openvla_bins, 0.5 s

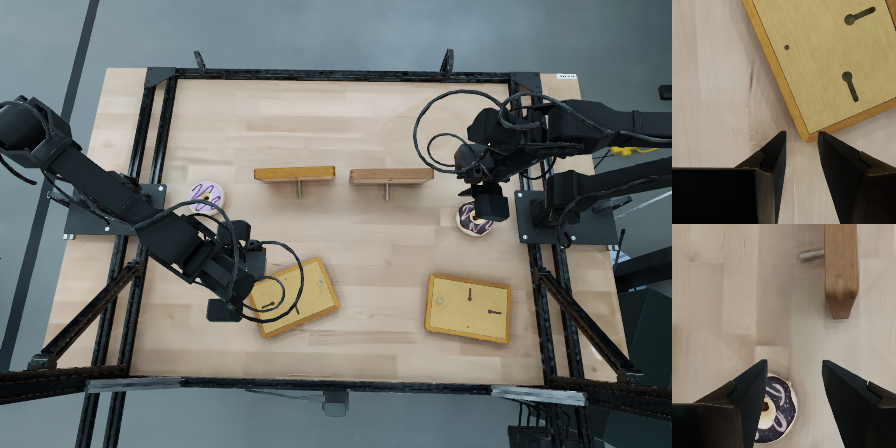R 254 -78 811, -38 28 88, 1 -95 30, 34. L -180 108 817, 26 32 91, -3 95 -32, 19. Camera 884, -1 -30 -95

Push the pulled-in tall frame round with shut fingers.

43 168 106 128 112 106 111 128 128 128 128 128 128 64
